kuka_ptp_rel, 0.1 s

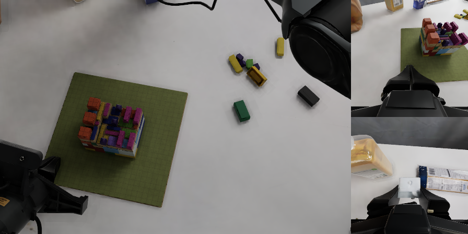R joints 40 133 -104 -19 37 32, 538 -98 79, 54 4 -84, 7 -100 0, 38. L joints -32 103 -15 1 -43 2, 272 132 13, 62 -39 -68, -54 -84 0, 0. Camera 8 -3 688, 39 -9 -92, -27 -96 -2

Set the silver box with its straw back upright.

R: PTP_REL {A1 0.00, A2 0.01, A3 -0.15, A4 0.06, A5 0.13, A6 -0.08}
R: GRIP(32.8)
L: PTP_REL {A1 0.04, A2 0.04, A3 -0.13, A4 0.05, A5 0.10, A6 -0.01}
